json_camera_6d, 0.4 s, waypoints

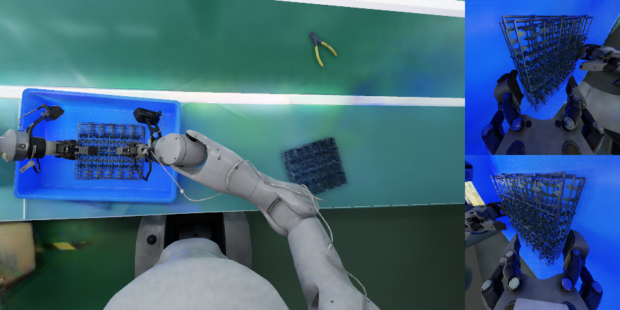R -315 -9 756, -80 0 60, 60 5 80, 87. L -442 -13 737, 59 5 80, 80 0 -59, 87. Camera 838, 14 -4 -99
{"right": {"position": [-0.315, -0.009, 0.756], "rotation": [0.034, -0.999, 0.043, 0.598, 0.054, 0.799], "gripper": 0.087}, "left": {"position": [-0.442, -0.013, 0.737], "rotation": [0.031, -0.999, 0.042, 0.804, 0.000, -0.595], "gripper": 0.087}}

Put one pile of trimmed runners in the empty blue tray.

{"right": {"position": [-0.305, -0.010, 0.757], "rotation": [0.034, -0.999, 0.038, 0.600, 0.051, 0.798], "gripper": 0.084}, "left": {"position": [-0.453, -0.013, 0.735], "rotation": [0.031, -0.999, 0.041, 0.803, 0.001, -0.595], "gripper": 0.086}}
